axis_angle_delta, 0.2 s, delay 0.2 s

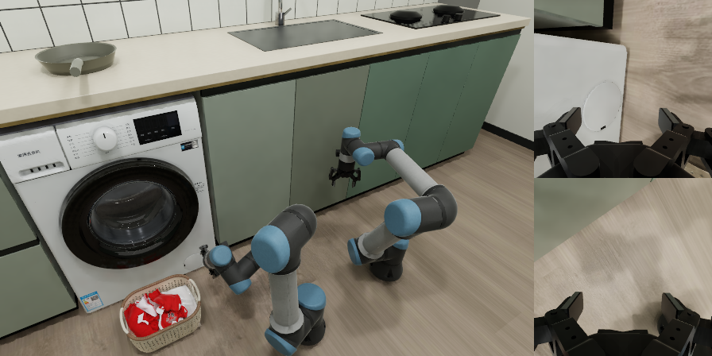R 324 -247 319, -1 -1 -100, -64 -76 1, 85. L 437 458 136, 63 -3 -78, -78 2 -63, 85. Camera -492 804 1295, 65 -47 -59, -59 -81 0

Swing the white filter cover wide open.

right position: 0.0 0.0 0.0
left position: 0.2 0.7 -0.9; rotation: 0.21 -0.48 -0.85 2.3
